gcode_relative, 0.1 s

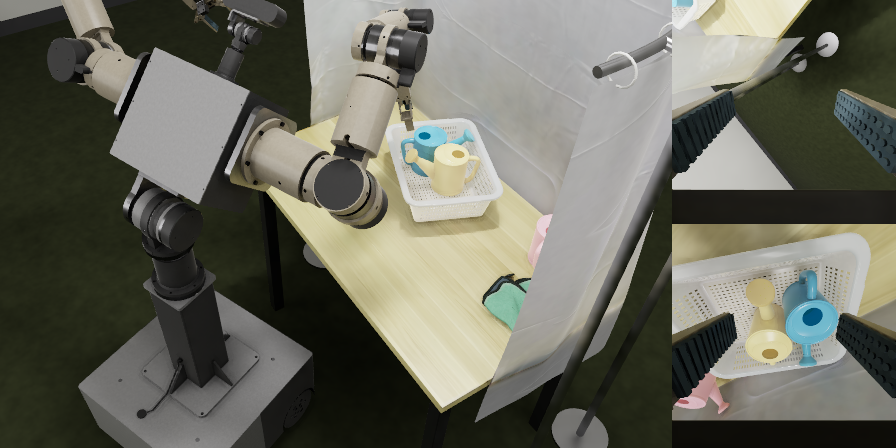R 662 -276 220, 20 -18 -96, 82 58 7, 76. L 599 309 336, 45 -35 -82, -37 76 -53, 76. Base. Camera -648 -994 1349, 56 41 -72, 59 -81 0

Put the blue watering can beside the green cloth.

G4 P0
